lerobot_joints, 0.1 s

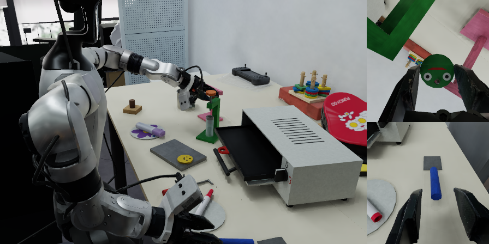R joints 60 -93 13 -15 82 -53 -5, 189 -352 69, 90 -7 -43, -7 -100 1, 39. L joints -66 69 -70 4 48 5 -30, 432 203 107, 82 -5 -57, -30 81 -50, 43. Camera -17 -776 510, 30 85 -42, 94 -33 0
{"right_j1.pos": 60.2, "right_j2.pos": -92.8, "right_j3.pos": 13.2, "right_j4.pos": -15.3, "right_j5.pos": 82.5, "right_j6.pos": -53.2, "right_j7.pos": -5.1, "right_grip.pos": 47, "left_j1.pos": -65.6, "left_j2.pos": 69.1, "left_j3.pos": -70.2, "left_j4.pos": 3.8, "left_j5.pos": 48.0, "left_j6.pos": 5.2, "left_j7.pos": -30.3, "left_grip.pos": 52}

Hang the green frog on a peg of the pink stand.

{"right_j1.pos": 60.2, "right_j2.pos": -92.8, "right_j3.pos": 13.2, "right_j4.pos": -15.3, "right_j5.pos": 82.5, "right_j6.pos": -53.2, "right_j7.pos": -5.1, "right_grip.pos": 49, "left_j1.pos": -66.2, "left_j2.pos": 68.1, "left_j3.pos": -70.4, "left_j4.pos": 6.8, "left_j5.pos": 47.9, "left_j6.pos": 3.7, "left_j7.pos": -29.3, "left_grip.pos": 48}
